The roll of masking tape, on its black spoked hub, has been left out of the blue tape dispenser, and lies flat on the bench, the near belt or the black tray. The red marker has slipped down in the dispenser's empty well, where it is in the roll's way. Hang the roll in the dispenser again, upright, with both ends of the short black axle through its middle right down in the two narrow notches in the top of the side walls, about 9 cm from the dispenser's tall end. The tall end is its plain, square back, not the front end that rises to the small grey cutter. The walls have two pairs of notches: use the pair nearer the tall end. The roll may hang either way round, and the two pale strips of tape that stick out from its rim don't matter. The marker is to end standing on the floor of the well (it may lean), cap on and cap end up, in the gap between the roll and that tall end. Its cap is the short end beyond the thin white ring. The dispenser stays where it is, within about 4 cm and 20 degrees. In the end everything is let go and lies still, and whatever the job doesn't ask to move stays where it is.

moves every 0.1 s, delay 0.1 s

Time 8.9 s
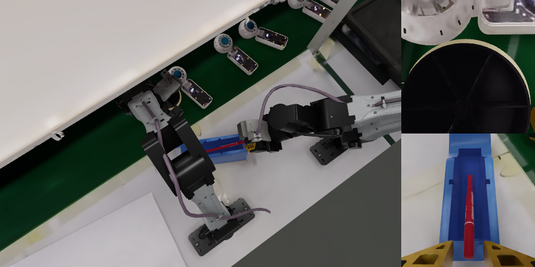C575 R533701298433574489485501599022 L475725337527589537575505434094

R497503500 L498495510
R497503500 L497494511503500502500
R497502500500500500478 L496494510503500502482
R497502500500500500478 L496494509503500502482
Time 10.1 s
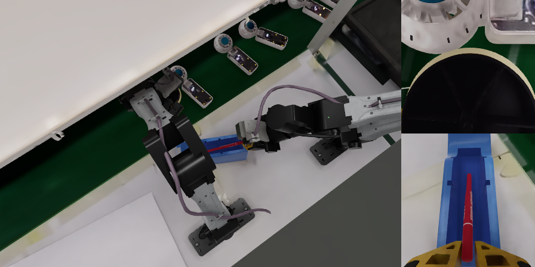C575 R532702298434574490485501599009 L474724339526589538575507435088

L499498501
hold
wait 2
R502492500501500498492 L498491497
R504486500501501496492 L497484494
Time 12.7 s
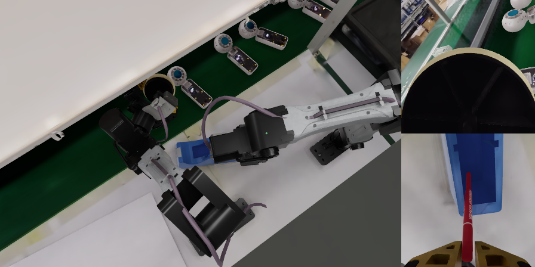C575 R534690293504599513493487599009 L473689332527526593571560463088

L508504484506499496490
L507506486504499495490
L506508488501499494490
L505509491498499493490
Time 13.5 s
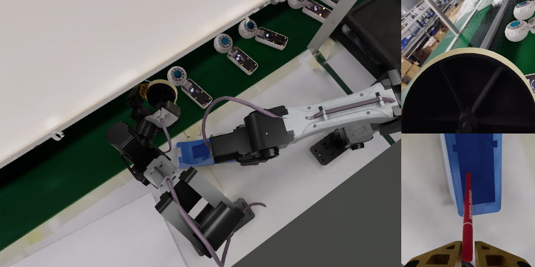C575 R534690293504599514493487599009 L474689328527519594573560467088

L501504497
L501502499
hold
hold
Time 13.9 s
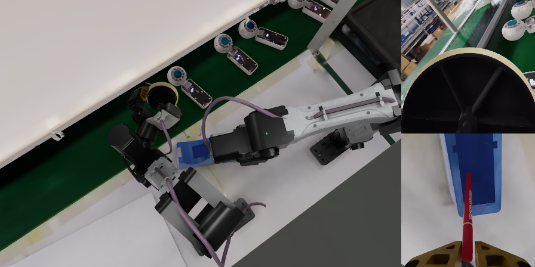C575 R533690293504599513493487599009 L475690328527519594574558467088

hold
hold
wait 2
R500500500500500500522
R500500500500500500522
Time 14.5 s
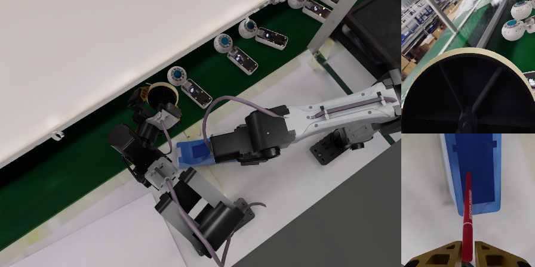C575 R534689293504599513493487599021 L475690328527519594574558467088

R500500500500500500516
hold
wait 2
R493493499499501501506
R486486499498501503507
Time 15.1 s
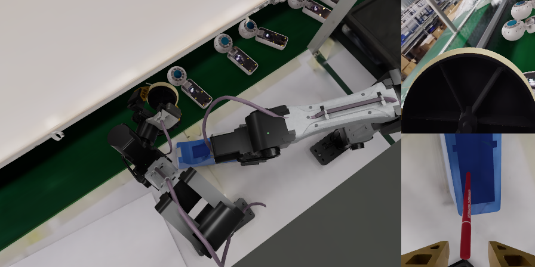C575 R534689293504599513493487599033 L475690328527519594574558467088

R478486505493502509506
R474493512489503513500
R476499518485503514500
R483499518483502514500
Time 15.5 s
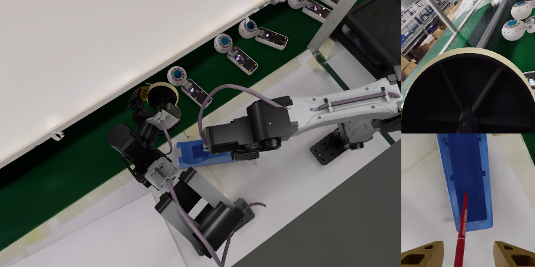C575 R525686297488599507500493600038 L475690328527519594574559467088

R484500515481501515506
R484501513480500515506
R484502512480499515506
R484502511480498515500
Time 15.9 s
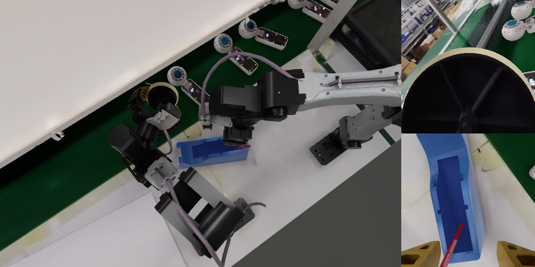C575 R517686305467594493506510599045 L475690328527519594574559467088

R481500513479498515500
R479497515479498516500
R475493517481497515505
R475492517482496513505
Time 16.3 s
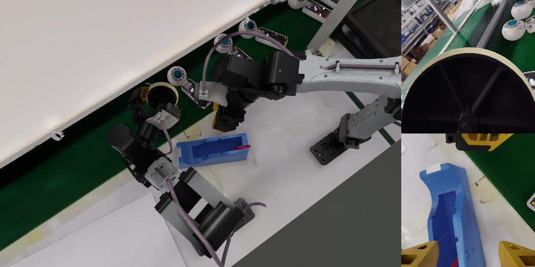C575 R509685313449583480506527596049 L475690328527519594574559467088

R477495513485496510500
R472496516486496509500
R467491519487496510500
R464486523488497512500
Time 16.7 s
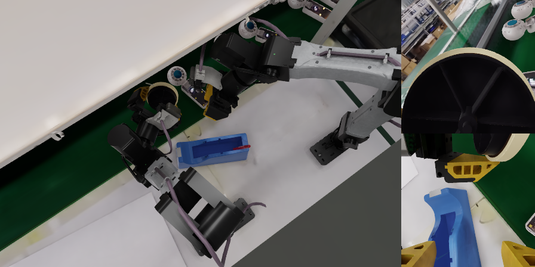C575 R503684320441575471504539592051 L475690328527519594574559467088

R473489516490497510500
R477490513491496508505
R478491512491496507505
R478492514492497507500
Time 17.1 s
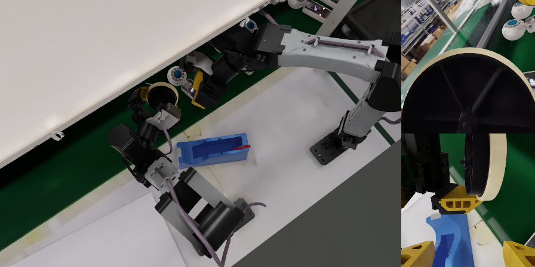C575 R495680327434567466501545589055 L475690328527519594574559467088

R481494512493498506500
R483495510493498505500
R485495509494498505500
R486496509494498504500
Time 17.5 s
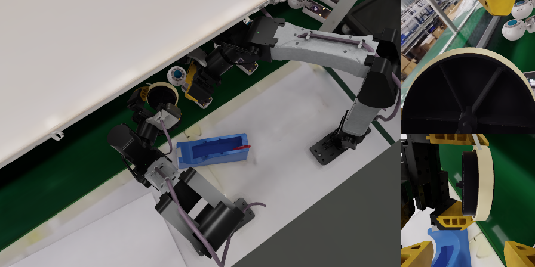C575 R491679329431563465499548588055 L475690328527519594574559467088

R487497508494498503500
R487497508494498503500
R488498509494498503500
R490499507495498503500
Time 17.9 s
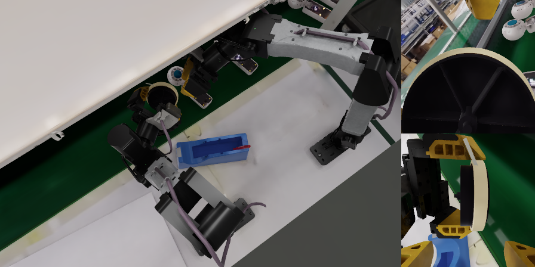C575 R489678331430561463498550587055 L475690328527519594574559467088

R491500505495498502500
R492500503496498502500
R493501503496498502500
R493501504496498502500
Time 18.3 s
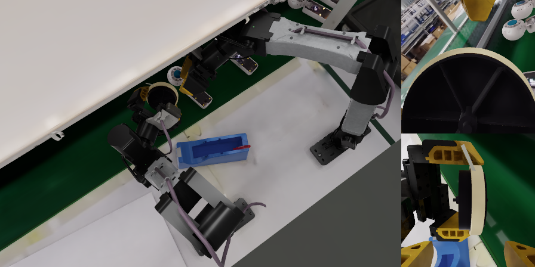C575 R489677332429560463497550586055 L475690328527519594574559467088

R494502503496498501500
R495502503497499501500
R498500501
R499498500
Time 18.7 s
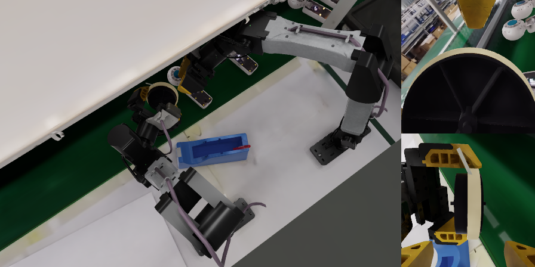C575 R488678332430559460496553585055 L475690328527519594574559467088

R499498500
hold
hold
hold
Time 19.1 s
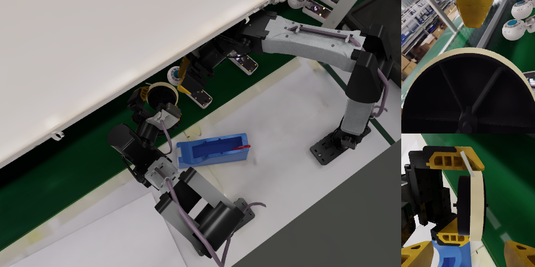C575 R487678332429558460495553585055 L475690328527519594574559467088

hold
R498503500499500499500
R495506500
R494508498498501499500
R493508497497501499500
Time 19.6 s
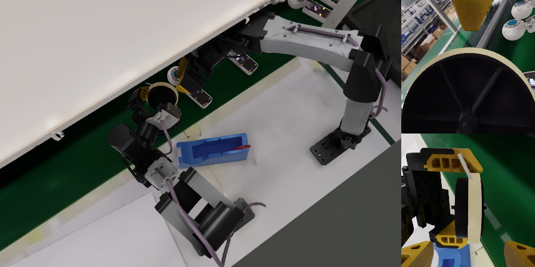C575 R486679333429557460496554584055 L475690328527519594574559467088

R494508494497500499500
R494509493
R493509492
R492508490
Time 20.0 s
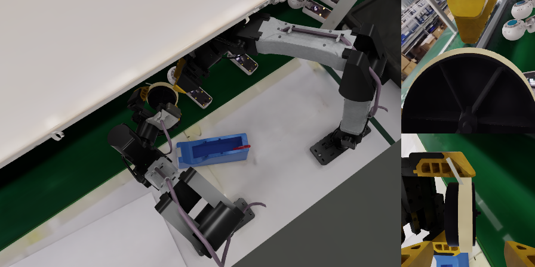C575 R484681334428557460497555583055 L475690328527519594574559467088

R492507488
R492506488
R494504490
R494505492
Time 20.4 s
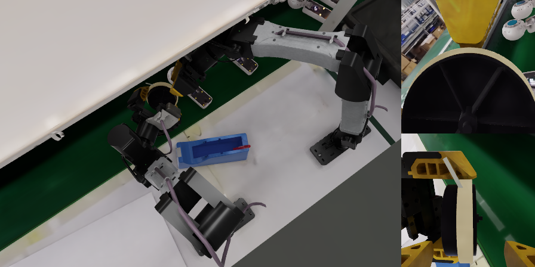C575 R482683331429557459497556583055 L475690328527519594574559467088

R493505492
R493506492
R495505493
R497503495
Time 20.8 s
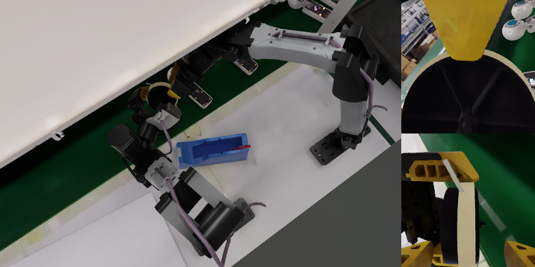C575 R480684330429556458496557582055 L475690328527519594574559467088

R498502496
R498502496
R498502496
R499502497
R499502499
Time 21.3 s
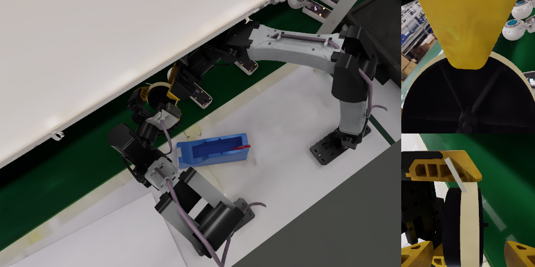C575 R480684329429557458496556582055 L475690328527519594574559467088

hold
hold
hold
hold
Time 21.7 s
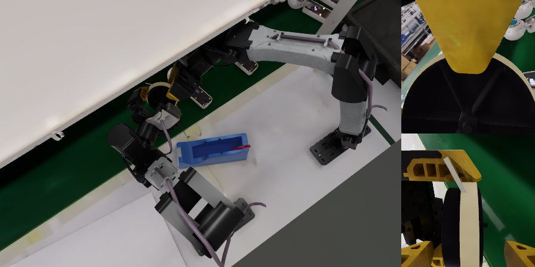C575 R480684330429557459497556583055 L475690328527519594574559467088

hold
R500500499500500500460
R500499500500500500460
R500500500500500500465
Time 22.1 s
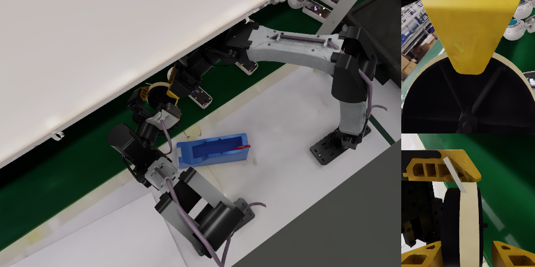C575 R480684329429557458496556583029 L475691328526520594574559467088

R501501502501501499472
R501501502501501499472
R501501502501501499472
L500500500500501500514
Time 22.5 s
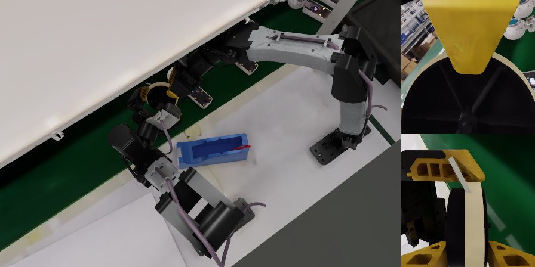C575 R480684329429557458496556583029 L475691328526520594574559467088

L500500500500501500507
L500499500500501500505
R501499499
R500498498
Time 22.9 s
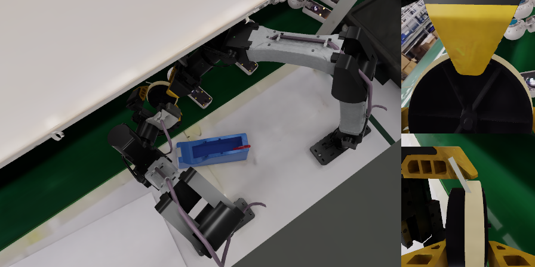C575 R480685330429559461498555584029 L475691328527520594574558467093

R500497498
R500497498 L496496490
R500497498 L493495481
R500497498 L489490469
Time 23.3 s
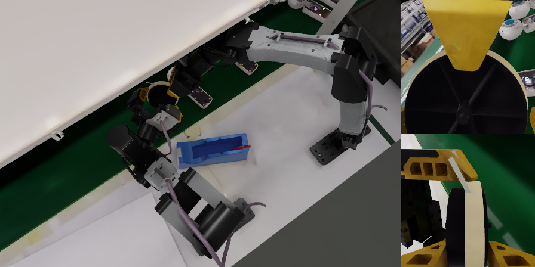C575 R480685330430559460499555584029 L473691324527521594576555466093

R500497498 L490487463503501503500
R500498498 L495488473504502505500
R512499490502497498490 L497488477505503506500
R524501482505496494490 L497490476503503505500
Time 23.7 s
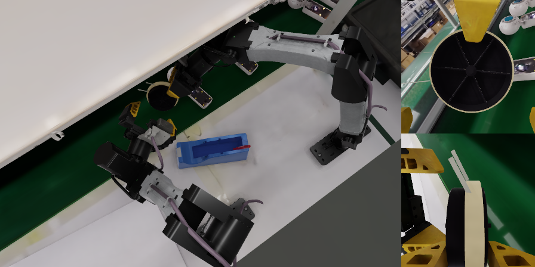C575 R480685329430559459498555583029 L471690315526521594578553466093

R535501475509495492490 L492488472504502506500
R528496480509496496490 L492485483506503510500
R529492482512496497490 L494486493507503512500
R534497482513496494490 L498490500506503510500
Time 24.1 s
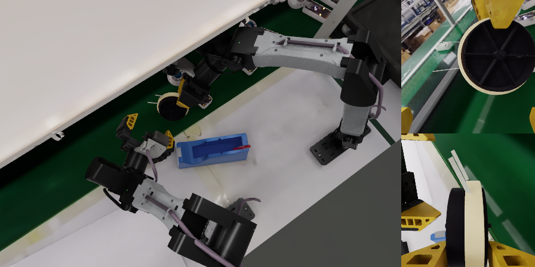C575 R488685322437565458497552585029 L469688308527521594577553466093

R539502479513495491490 L499493500504502506500
R538500476516494490490 L499494500503501504500
R538499476518493489490 L498494500502501503500
R529499484515495492490 L498495500
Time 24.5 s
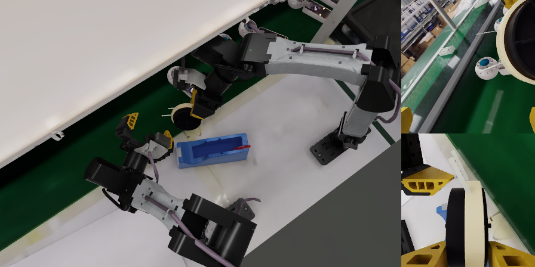C575 R499686312450577461497544590029 L469687308527520594575557466093

R525497487517495492490 L498496500
R526498487518494489490
R526493481521492487490
R520486482521491491490
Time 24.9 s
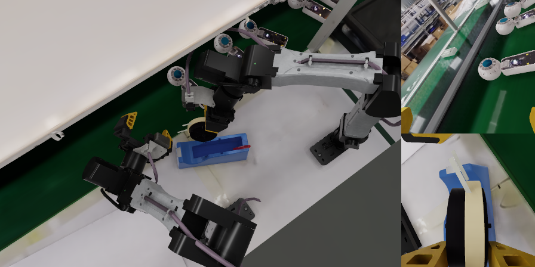C575 R509686303469590468494531595029 L469686308528519594574559466093

R512489493517495496490
R511495497516496495490
R513497498515497493490
R512497495515496493490
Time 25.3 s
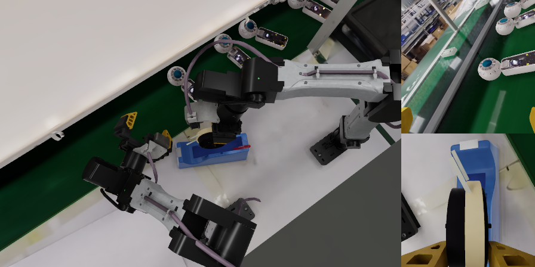C575 R513683298476594477490522597029 L469686308528519594574559466093

R507501499511497495490
R506507502510499495490
R506509503510499495490
R507509501509499495490
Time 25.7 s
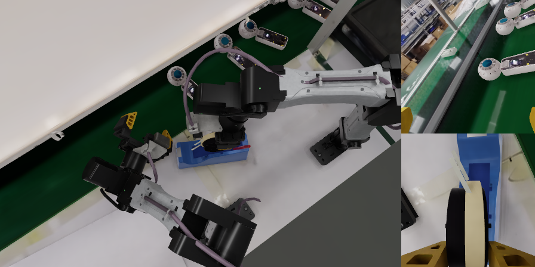C575 R515683296481597482487515598029 L469686308528519594574559466093

R505510503508499496490
R503510506507500497490
R503512507506501497490
R503513506506500497490
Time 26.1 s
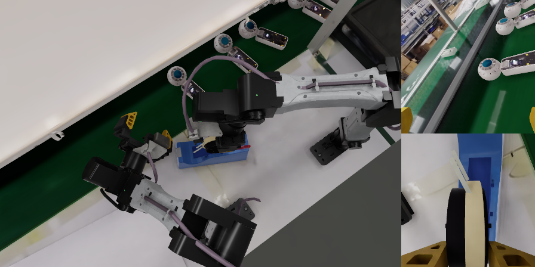C575 R515685295484597485486513598029 L469686308528519594574559466093

R504512505505500498490
R504511505505500498490
R505511505505500497490
R506511505505501497490
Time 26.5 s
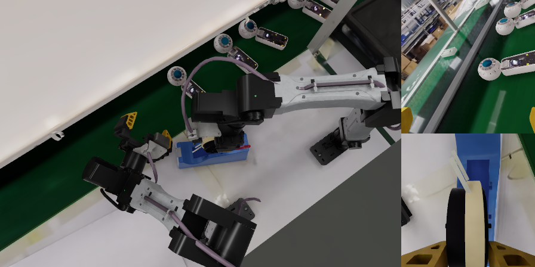C575 R514685295483597486485512598029 L469686308528519594574559466093

R506511504505500497490
R506511504504500497490
R505508504503501497490
R503505504503501498490
